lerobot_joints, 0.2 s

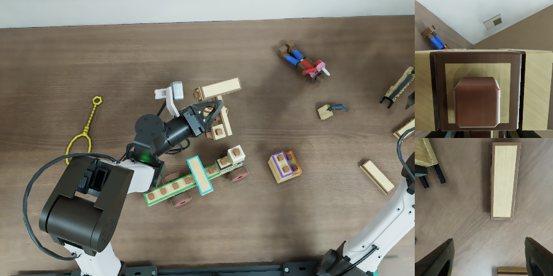R joints -37 132 123 -79 -2 21, 371 -512 105, 4 1 -100, -84 -54 -3, 52. L joints -22 108 37 70 36 -63, 384 -1 159, 55 -84 -3, -35 -26 90, 31. Camera 29 31 896, 35 -1 -94, -3 -100 0
{"right_j1.pos": -36.9, "right_j2.pos": 131.9, "right_j3.pos": 122.9, "right_j4.pos": -79.2, "right_j5.pos": -2.1, "right_j6.pos": 20.9, "right_grip.pos": 56, "left_j1.pos": -21.7, "left_j2.pos": 108.5, "left_j3.pos": 36.8, "left_j4.pos": 69.9, "left_j5.pos": 36.3, "left_j6.pos": -62.9, "left_grip.pos": 33}

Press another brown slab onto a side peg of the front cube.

{"right_j1.pos": -38.0, "right_j2.pos": 133.7, "right_j3.pos": 121.8, "right_j4.pos": -77.4, "right_j5.pos": -0.9, "right_j6.pos": 19.2, "right_grip.pos": 57, "left_j1.pos": -21.7, "left_j2.pos": 108.5, "left_j3.pos": 36.8, "left_j4.pos": 69.9, "left_j5.pos": 36.3, "left_j6.pos": -62.9, "left_grip.pos": 0}
